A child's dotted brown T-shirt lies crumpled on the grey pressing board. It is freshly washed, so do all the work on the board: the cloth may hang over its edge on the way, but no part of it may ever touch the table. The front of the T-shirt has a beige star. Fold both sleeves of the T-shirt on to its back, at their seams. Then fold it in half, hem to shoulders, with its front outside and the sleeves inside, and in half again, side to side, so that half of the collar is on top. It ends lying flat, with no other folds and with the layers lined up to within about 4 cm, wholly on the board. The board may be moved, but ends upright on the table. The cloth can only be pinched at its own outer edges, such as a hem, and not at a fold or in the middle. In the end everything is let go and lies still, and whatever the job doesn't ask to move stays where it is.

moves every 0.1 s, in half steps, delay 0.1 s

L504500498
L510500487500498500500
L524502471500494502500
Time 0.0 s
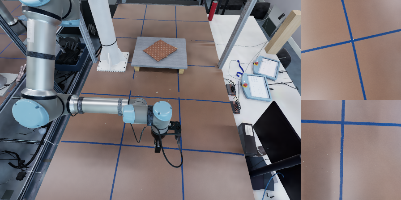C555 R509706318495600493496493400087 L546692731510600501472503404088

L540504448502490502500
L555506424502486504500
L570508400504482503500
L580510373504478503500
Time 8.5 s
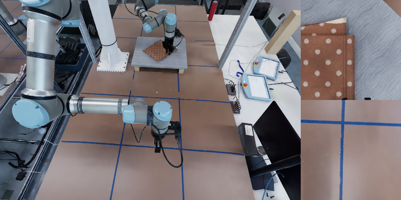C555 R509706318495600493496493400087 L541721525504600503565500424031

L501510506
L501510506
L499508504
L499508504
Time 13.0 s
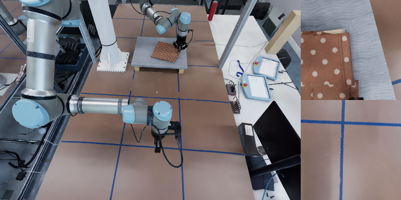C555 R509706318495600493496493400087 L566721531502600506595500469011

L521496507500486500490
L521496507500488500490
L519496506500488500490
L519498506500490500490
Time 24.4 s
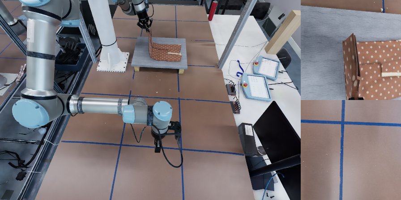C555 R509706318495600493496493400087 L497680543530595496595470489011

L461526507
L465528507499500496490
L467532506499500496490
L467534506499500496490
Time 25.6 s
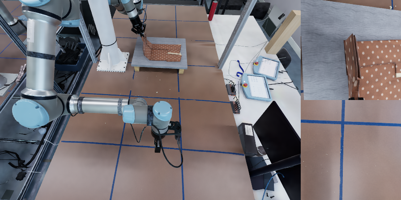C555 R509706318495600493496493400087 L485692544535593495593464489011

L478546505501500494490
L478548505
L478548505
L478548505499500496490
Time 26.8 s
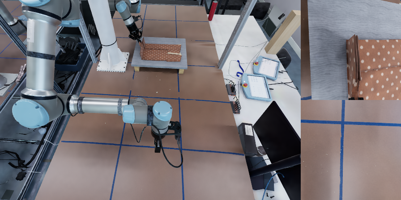C555 R509706318495600493496493400087 L479705545539592495591460489011

L488524504
L490522503
L490520503
L490518503
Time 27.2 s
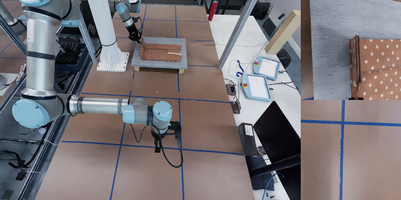C555 R509706318495600493496493400087 L478708545539592495591460489011

L492516503
L492516503500500498490
L492514503
L494514503
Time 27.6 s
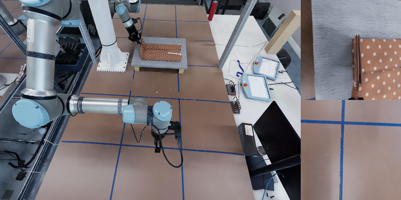C555 R509706318495600493496493400087 L477710545540592495591460489011

L494512503
L494512503
L494512503
L494510503
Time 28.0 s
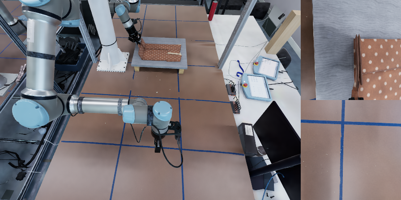C555 R509706318495600493496493400087 L477711545540591495591459489011

L494510503
L494510503
L494510503
L494512503
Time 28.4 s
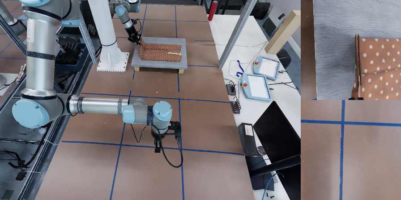C555 R509706318495600493496493400087 L476712545540591495591459489011

L494512503
L494510503
L494508503
L496506502
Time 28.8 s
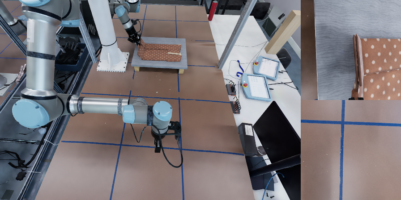C555 R509706318495600493496493400087 L476713545540591495591459489011

L496504502
L498504502
hold
hold
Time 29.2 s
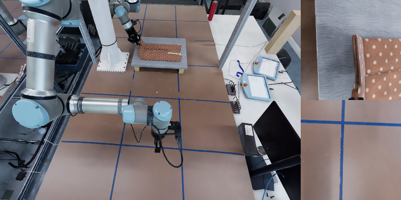C555 R509706318495600493496493400087 L476713545540591495591459489011

hold
hold
hold
L500498498500500500526
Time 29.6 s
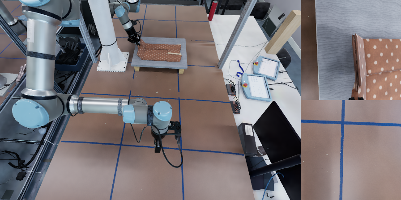C555 R509706318495600493496493400087 L476713545540591495591459489011

L500498498500500500526
L500498498500500500526
L500498498500500500526
L500498498500500500517
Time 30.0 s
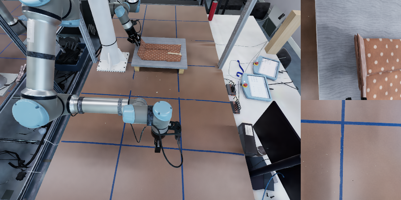C555 R509706318495600493496493400087 L476713545540591495591459489027

hold
hold
hold
hold
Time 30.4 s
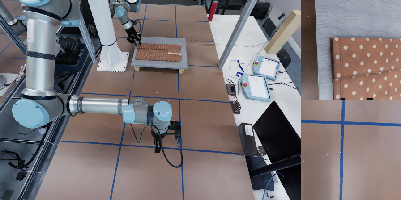C555 R509706318495600493496493400087 L476713545540591495591459489037

hold
hold
hold
hold
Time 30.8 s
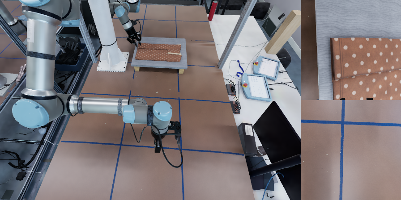C555 R509706318495600493496493400087 L476713545540591495591459489037

L498490502
L498478502
L498466502
L498460500
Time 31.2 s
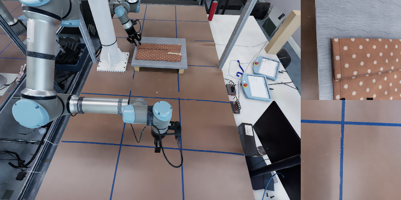C555 R509706318495600493496493400087 L475713545540591495591459489037

L498468498
L498476498
L498486498
L500492498
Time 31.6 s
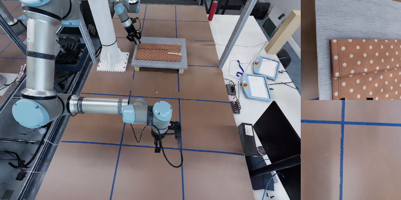C555 R509706318495600493496493400087 L475709545540591495591459489037

L500494500
L500496500
hold
hold
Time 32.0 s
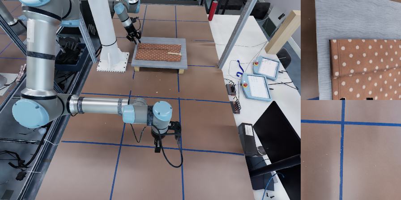C555 R509706318495600493496493400087 L475708545540591495591459489037

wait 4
L502502500
L504504499504504499500
L510508499506510501500
L516512498510516503500
L524518499515522504500
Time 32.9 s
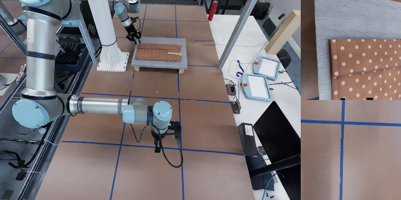C555 R509706318495600493496493400087 L475708545540592495591460487037

L532522498519528506500
L538526499521534509500
L546528498524540511500
L552530497526546513500
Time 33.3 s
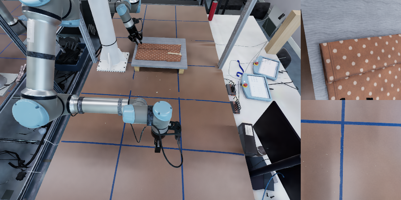C555 R509706318495600493496493400087 L478710545538592497590462477037

L558530498528550515500
L564530498528556515500
L570530499526560517500
L576528498527562519500
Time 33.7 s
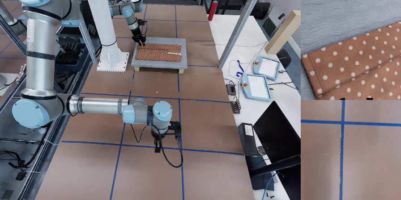C555 R509706318495600493496493400087 L485714545532595501584472453037

L581526500525564521500
L585524499523566521500
L587520501521568521500
L591516500517570522500
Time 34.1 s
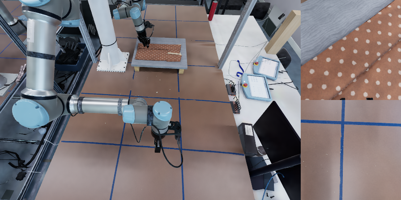C555 R509706318495600493496493400087 L494717545524597504569485430037

L591510500515570522500
L593506502513568523500
L593500502509568523500
L591498502507566521500
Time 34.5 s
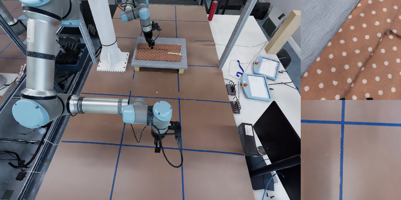C555 R509706318495600493496493400087 L505719545516599504547496412037

L589494503505562522500
L585490503503560520500
L581488504500556518500
L575486504498552516500
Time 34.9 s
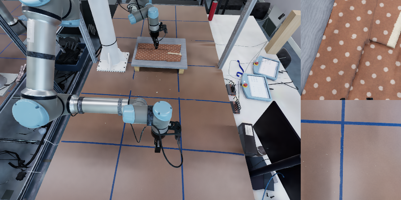C555 R509706318495600493496493400087 L515719545508600503522502402037

L569486503496546515500
L561486504496540513500
L553486503495534509500
L543488503497528506500
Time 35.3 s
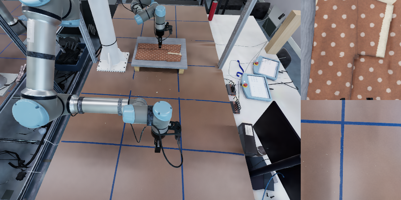C555 R509706318495600493496493400087 L523717546502600501502501400037

L533490502499520504500
L520494501498512502500
L514496500500506502500
L508498501
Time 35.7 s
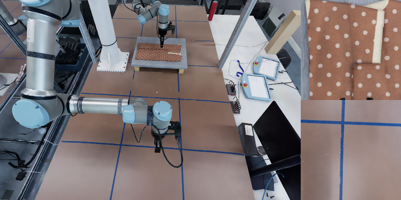C555 R509706318495600493496493400087 L527716546500600500492500400037

L506498501
L504500501
hold
hold
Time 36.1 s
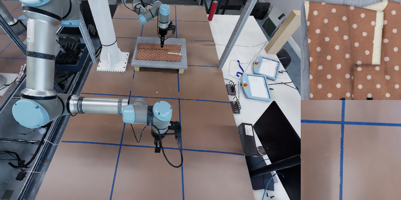C555 R509706318495600493496493400087 L528716546500600500491500400037

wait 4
R502500504500498500500
R512500513500492500500
R524498527500482502500
R540496547498468502500
R557494569499454504500
R572494591497440506500
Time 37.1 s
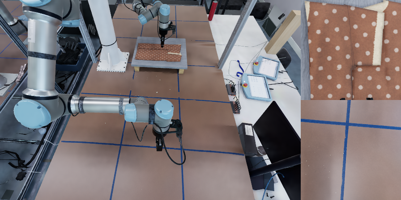C555 R511706321495600493502493400087 L528716546500600500492500400037

R585494614497428506500
R595496639497416508500
R600496663499404510500
R601498687499394510500
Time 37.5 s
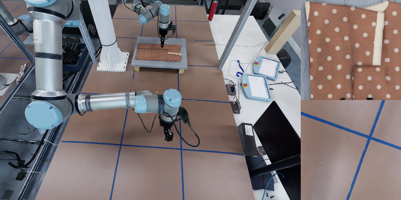C555 R521706334494599490530492405087 L528716546500600500492500400037

R600498709500386512500
R594500730502378512500
R585502751502372512500
R560502698501402510500
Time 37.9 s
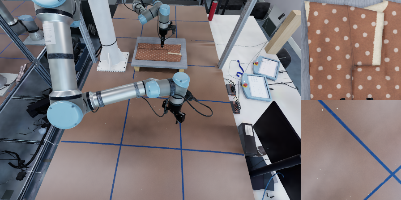C555 R533705358495599488570495429087 L528716546500600500492500400037

R549502709503398510500
R539500725504394512500
R531500754504382512500
R523500705503404510500
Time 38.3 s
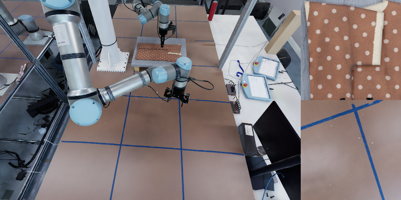C555 R540706384496599487594499467087 L528716546500600500492500400037

R510498720505398509500
R498496734505394509500
R485492758507384509500
R485492708507408507500
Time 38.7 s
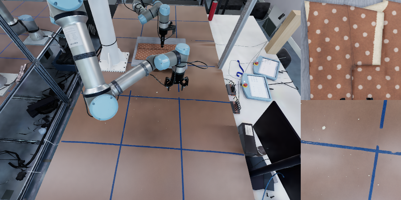C555 R542706411498599487599504510087 L528716546500600500491500400037

R472490715507404507500
R460488721509402507500
R448484735509394507500
R435478742511388507500
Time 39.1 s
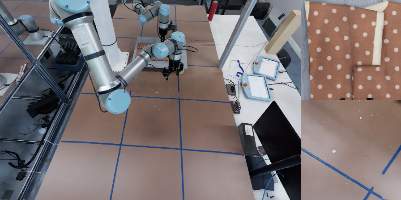C555 R539705438499599489586506550087 L528716546500600500491500400037

R426474738511390507500
R420472724511396507500
R418470706511404505500
R419470682511414505500
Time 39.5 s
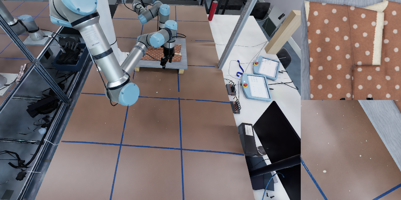C555 R531702466500600494555505583087 L528716546500600500491500400037

R426470657510424503500
R434472632508436503500
R447476604508448501500
R459482574506464501500
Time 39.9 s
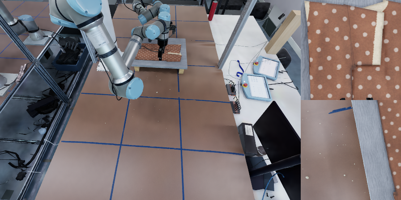C555 R522699486500600498525502597087 L528716546500600500491500400037

R474488548504476499500
R484494528502486500500
R492496515502492500500
R495498509
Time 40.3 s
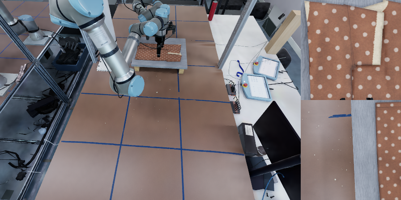C555 R519697493500600500513500599087 L528716546500600500491500400037

R497498504
R499498504
hold
hold
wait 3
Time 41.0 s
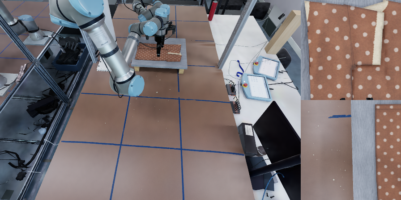C555 R518697494500600500512500599087 L528716546500600500492500400037

hold
R502538530
R499612589
R495650618
R495632603
R493596573
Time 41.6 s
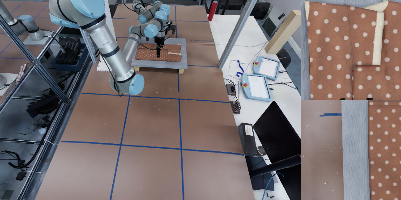C555 R518706502500600501512499599087 L528716546500600500491500400037

R495556541
R498528518
R499512506
hold
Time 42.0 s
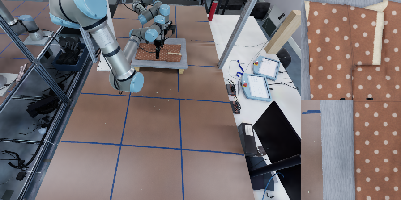C555 R517716509500600501512500599087 L528716546500600500491500400037

R501492494
R503490492
R503490492
R503490492
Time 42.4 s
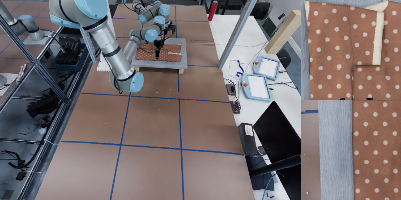C555 R517717510500600500512500599087 L528716546500600500491500400037

R503492494
R501496494
hold
hold
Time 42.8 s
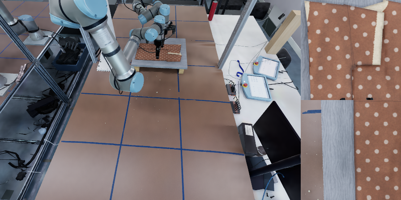C555 R518715509500600500512500599087 L528716546500600500492500400037

hold
R498504502
R498504502
R497506504500500500460 L508508501500500500494
R494510503500500500460 L517516504500500500494
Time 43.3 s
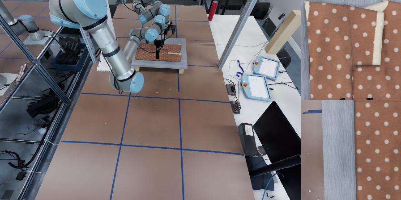C555 R518715508500600500512500599087 L528716546500600500492500400037

R492512503498500500460 L523524505500500500494
R490512503 L527528507
R490512503498500500460 L527528509
R492508503500500500470 L523524507
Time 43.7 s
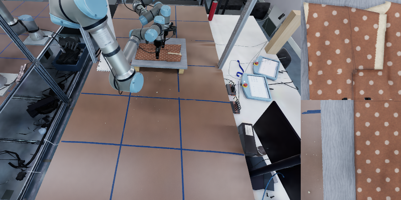C555 R517716509500600500512500599054 L530718546500600500491500400031

R490512503500498500484 L517516506
R486516504500498500484 L510510503
R486516504500498500491 L506504503
R486518504 L502502502
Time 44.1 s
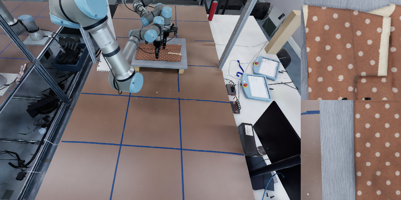C555 R516718509500600500511500599032 L532720547500600500492500400031

R486518504
R486518504500498500500
R488514504
R488514504
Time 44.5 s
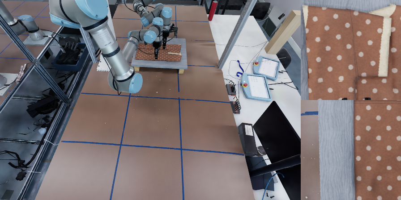C555 R515720509500600500511500599031 L533720547500600500492500400031

R488512502
R488512502
R488512502500498500500
R490510503
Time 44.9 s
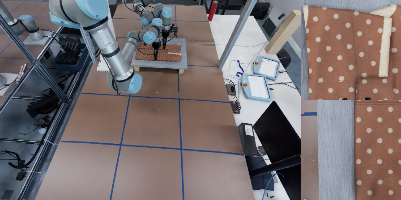C555 R513721510500600500511500599031 L533721547500600500492500400031

R492510503 L500502500
R494510503 L500506500
R496512501 L500508500
R498512500 L500510500
